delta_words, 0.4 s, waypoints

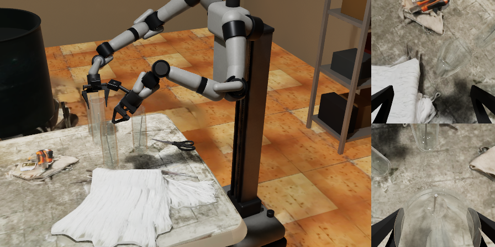R -381 925 1771, 14 84 -52, -96 0 -27, 71. L -253 845 1537, -62 77 15, 23 0 97, 89. Base. Camera 1120, 0 50 87, 100 0 0

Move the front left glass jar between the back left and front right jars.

R right 1 up 2 near 2 tipaway 0 open 15 L right 21 down 8 away 72 tipaway 1 open 1
